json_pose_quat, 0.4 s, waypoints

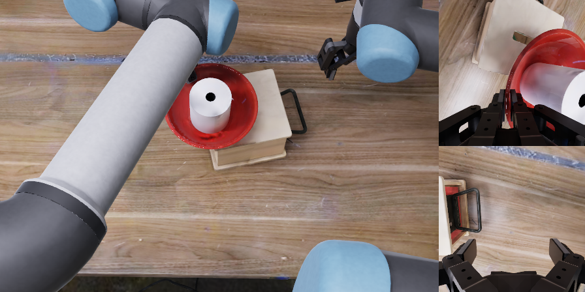R 621 -246 203, 0 0 -100, 22 -98 0, 85. L 618 50 201, -29 -24 -93, -81 -46 37, 6. Camera 108 -8 1046, 40 0 -92, 0 -100 0
{"right": {"position": [0.621, -0.246, 0.203], "rotation": [0.001, 0.994, 0.110, -0.002], "gripper": 0.085}, "left": {"position": [0.618, 0.050, 0.201], "rotation": [0.180, 0.852, -0.487, -0.069], "gripper": 0.006}}

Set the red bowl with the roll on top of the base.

{"right": {"position": [0.621, -0.245, 0.204], "rotation": [0.005, 0.994, 0.110, -0.001]}, "left": {"position": [0.645, 0.003, 0.182], "rotation": [0.218, 0.898, -0.377, -0.068], "gripper": 0.000}}
